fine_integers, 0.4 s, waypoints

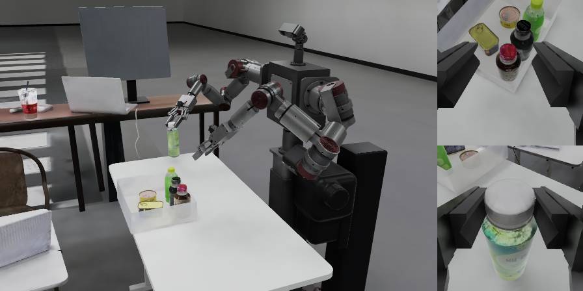R 463 -330 218, 65 55 -51, 64 -77 -2, 38. L 509 308 295, 38 -60 -70, -85 -52 -1, 46. Camera 939 1676 853, -32 -88 -34, -94 34 0
46250,-32997,21804,-23242,-8225,-13060,3826,50906,30762,29466,22663,-12714,9537,4633

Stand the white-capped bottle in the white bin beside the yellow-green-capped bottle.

50816,-20423,27528,-23115,-8472,-13392,0,50865,30740,29143,22689,-12642,9545,4835
